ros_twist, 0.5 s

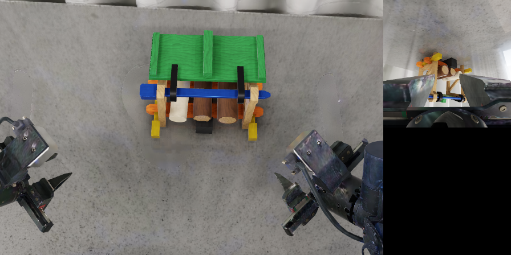R 367 -144 115, 53 52 -66, -71 71 -2, 42. L 358 208 125, 47 -54 -70, 77 64 1, 36. Camera 163 2 834, 35 1 -94, 2 -100 0

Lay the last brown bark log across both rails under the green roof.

right_twist: {linear: {x: -0.012, y: -0.018, z: 0.010}, angular: {x: -0.02, y: 0.06, z: 0.17}}
right_gripper: {position: 0.042}
left_twist: {linear: {x: 0.000, y: 0.000, z: 0.000}, angular: {x: 0.00, y: 0.00, z: 0.00}}
left_gripper: {position: 0.034}
